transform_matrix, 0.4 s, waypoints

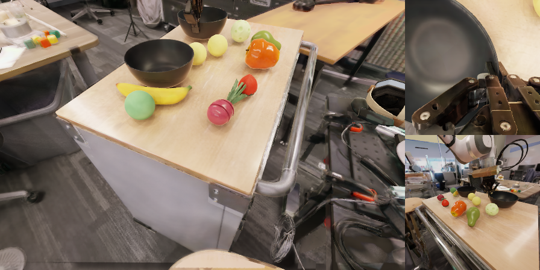R 679 -145 51, 2 -19 -98, -16 97 -19, 7. Camera 389 460 294, 27 -60 -75, -92 -40 -1
matrix: -0.987 -0.161 0.023 0.679 -0.162 0.969 -0.188 -0.145 0.008 -0.189 -0.982 0.051; gripper: 0.007

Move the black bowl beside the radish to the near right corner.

matrix: -0.987 -0.160 0.027 0.675 -0.162 0.970 -0.181 -0.143 0.003 -0.183 -0.983 0.060; gripper: 0.000
